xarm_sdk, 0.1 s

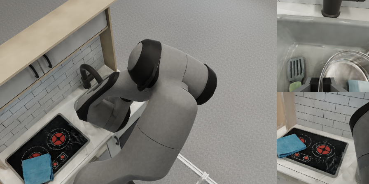R 383 -280 50, 49 1 -87, 8 -100 4, 5. Camera -82 38 1052, 34 -39 -86, -76 -65 0
arm.set_servo_cartesian([382.7, -279.7, 49.7, 177.6, -29.0, 5.6])
arm.set_gripper_position(56)

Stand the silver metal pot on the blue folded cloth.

arm.set_servo_cartesian([367.9, -272.9, 84.5, 172.5, -28.5, 10.1])
arm.set_gripper_position(0)
